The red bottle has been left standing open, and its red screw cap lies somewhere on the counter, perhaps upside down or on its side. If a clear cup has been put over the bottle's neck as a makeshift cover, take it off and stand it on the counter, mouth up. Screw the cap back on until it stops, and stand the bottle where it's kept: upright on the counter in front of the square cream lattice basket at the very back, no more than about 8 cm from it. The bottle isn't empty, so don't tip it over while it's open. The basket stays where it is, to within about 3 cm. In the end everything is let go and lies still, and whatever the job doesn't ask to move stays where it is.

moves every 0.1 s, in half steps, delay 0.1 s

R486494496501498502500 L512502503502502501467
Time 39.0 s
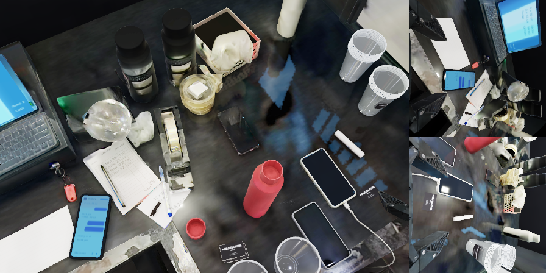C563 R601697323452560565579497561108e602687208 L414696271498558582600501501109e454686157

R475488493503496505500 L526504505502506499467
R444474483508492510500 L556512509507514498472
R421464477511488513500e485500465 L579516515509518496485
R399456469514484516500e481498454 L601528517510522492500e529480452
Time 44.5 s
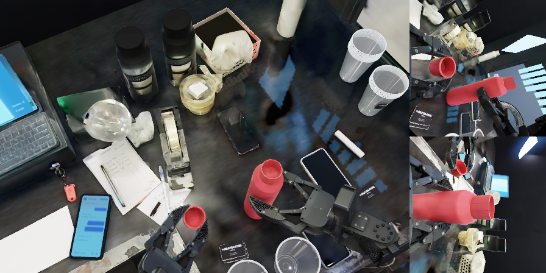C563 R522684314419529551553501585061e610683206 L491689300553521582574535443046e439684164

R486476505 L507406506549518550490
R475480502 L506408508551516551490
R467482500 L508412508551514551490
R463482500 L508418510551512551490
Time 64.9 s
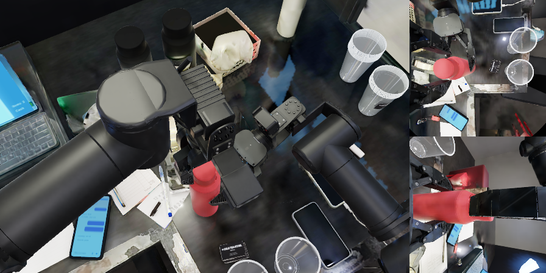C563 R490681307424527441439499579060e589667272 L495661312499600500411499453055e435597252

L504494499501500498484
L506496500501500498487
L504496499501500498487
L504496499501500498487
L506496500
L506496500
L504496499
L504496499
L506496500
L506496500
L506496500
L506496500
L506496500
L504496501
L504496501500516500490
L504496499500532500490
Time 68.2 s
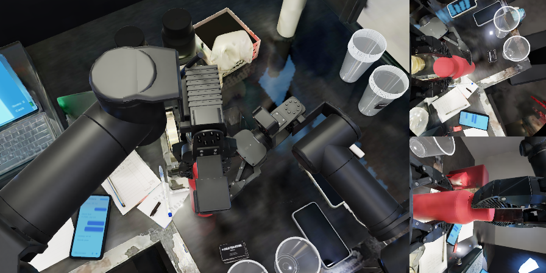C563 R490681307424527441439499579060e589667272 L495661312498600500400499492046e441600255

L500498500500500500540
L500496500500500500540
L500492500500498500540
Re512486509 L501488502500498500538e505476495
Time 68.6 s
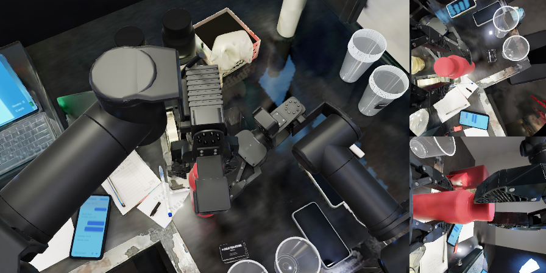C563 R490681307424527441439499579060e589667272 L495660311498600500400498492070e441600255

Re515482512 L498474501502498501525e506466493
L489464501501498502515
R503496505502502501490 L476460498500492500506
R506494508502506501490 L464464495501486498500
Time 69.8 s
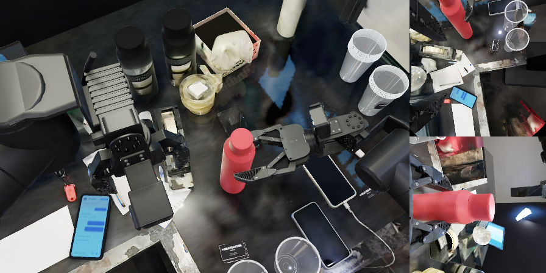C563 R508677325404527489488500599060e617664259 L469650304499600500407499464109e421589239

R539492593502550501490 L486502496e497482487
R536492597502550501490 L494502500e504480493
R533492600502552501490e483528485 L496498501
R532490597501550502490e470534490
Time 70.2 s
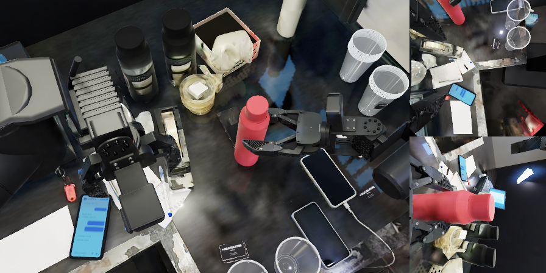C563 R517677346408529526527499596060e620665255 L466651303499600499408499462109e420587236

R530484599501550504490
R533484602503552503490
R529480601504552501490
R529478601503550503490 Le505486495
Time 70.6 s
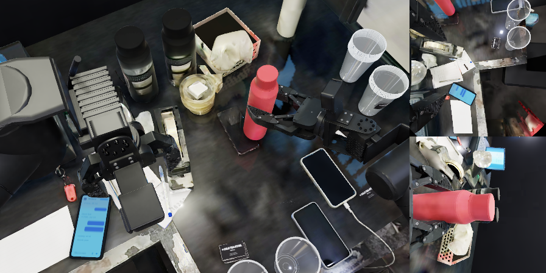C563 R524678365422529555558500582060e614670254 L466650303499600500408499462109e420586236

R529476603505550503490 Le505484495
R532480606504552501490
R524486597503546503490e405512537
R515488591503540503490e405504537
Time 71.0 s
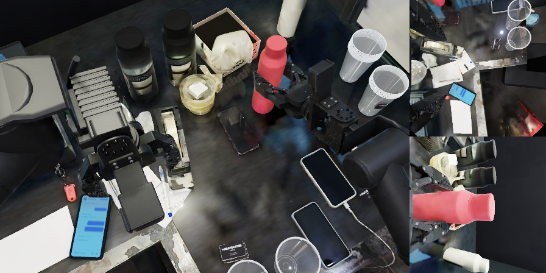C563 R533678389452529583587499550060e599674260 L466650303499600500408499461109e421584236

R505502574501530502490
R496506561503520503490
R488514538504510501490
R486518523
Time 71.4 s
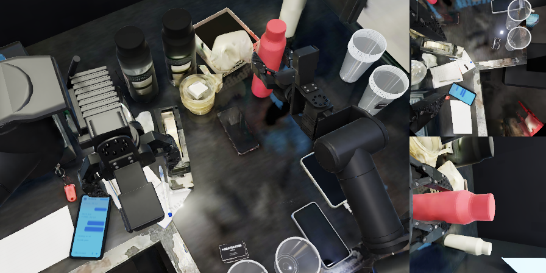C563 R535682402469528591595499532060e586674265 L466650303499600500408499461109e421584236

R488510513 Le505488497
R494500509 Le505488497
R495498503e509494506
R496496501e509494504
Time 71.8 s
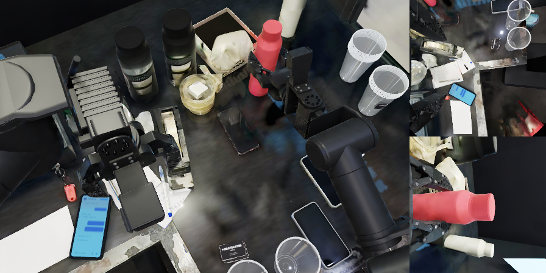C563 R534684405470527591595500531060e583674266 L466650303499600500408499461109e422583236

hold
hold
hold
hold
hold
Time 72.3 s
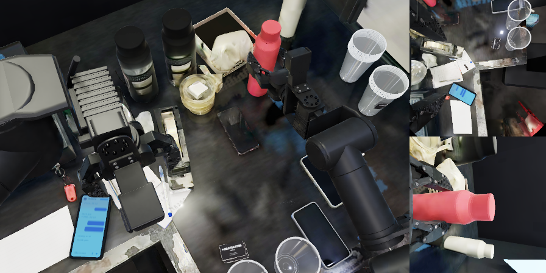C563 R533684405470527591595499532060e584673267 L466650303499600500408499461109e422583236

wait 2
R502500501
R500502500
R500504500500500500540
R501506498499500502540
R502508492498500501540
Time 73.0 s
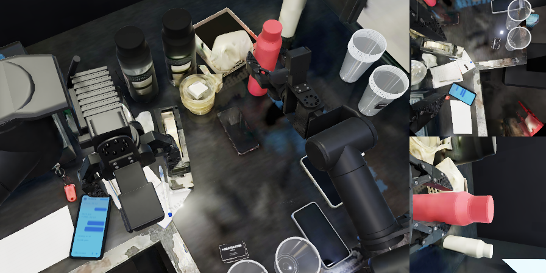C563 R533684405470526592595499531074e585673267 L466650303499600500408499461109e422583236

R503510488498500499525
R508502471498500499512e529508485
R514496456e538514475
R519486437
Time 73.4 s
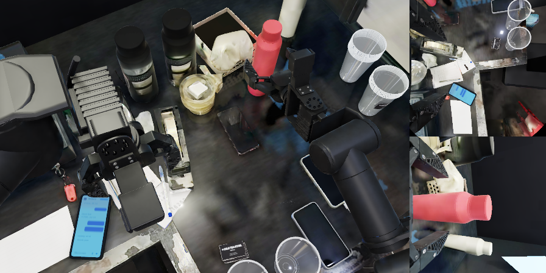C563 R535682402470526592595500531108e588674265 L466650303499600500408499461109e422583236

R523480421
R526478424
R523482430
R516492448
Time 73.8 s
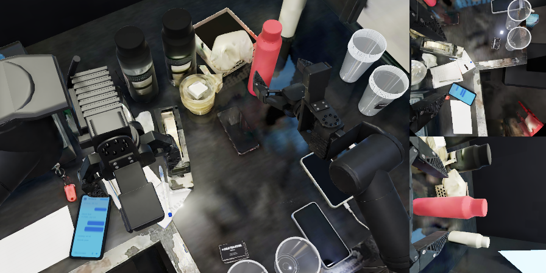C563 R539676388470526592595499531108e595678257 L466650303499600500408499461109e422583236

R511498466
R507506483
R504508493
R501510496
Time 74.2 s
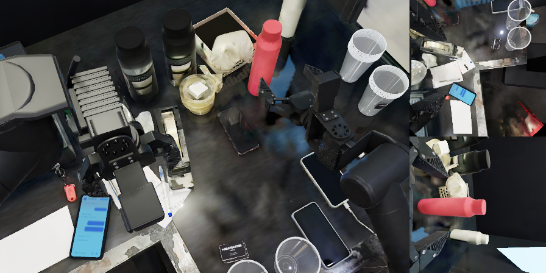C563 R541673383470526592595499531108e598679253 L466650303499600500408499461109e422583236

R499510496
R499506498
R501504498
hold
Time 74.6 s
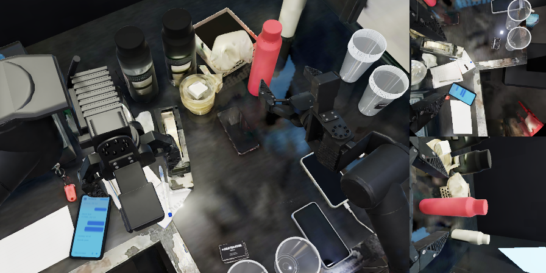C563 R541674382470527592595499531108e598680253 L466650303499600500408499461109e422583236

hold
hold
hold
hold
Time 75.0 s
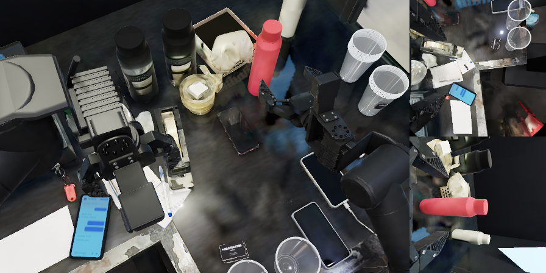C563 R541675382470527592595499531108e598680253 L466650303499600500408499461109e422583236

hold
hold
hold
hold
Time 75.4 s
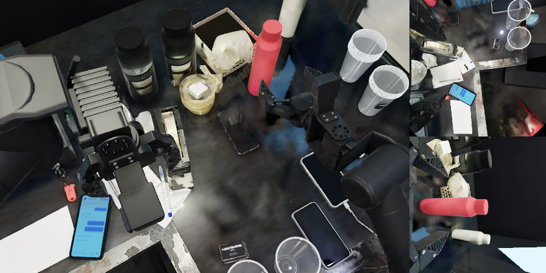C563 R541675382470527592595499531108e598680253 L466650303499600500408499461109e422583236

hold
hold
hold
hold
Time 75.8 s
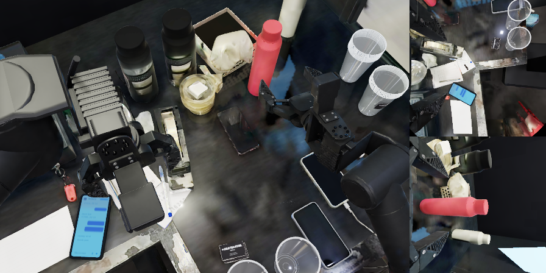C563 R541675382470527592595499531108e598680253 L466650303499600500408499461109e422583236

done
